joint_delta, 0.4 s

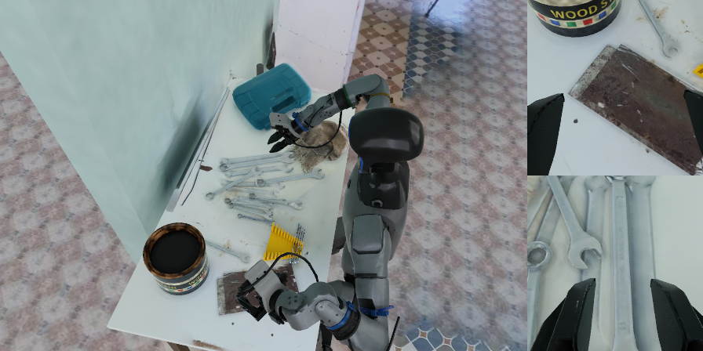R joints -28 -94 47 -15 89 12 6, 298 -238 78, 68 30 -67, 39 -92 -2, 33. L joints 16 69 59 -34 -43 74 -58, 225 257 162, 65 -40 -64, -52 -85 0, 70. Camera 121 562 980, 15 -59 -79, -97 -24 0

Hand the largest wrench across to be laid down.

R497530511515475511490499 L430590355568489486542499
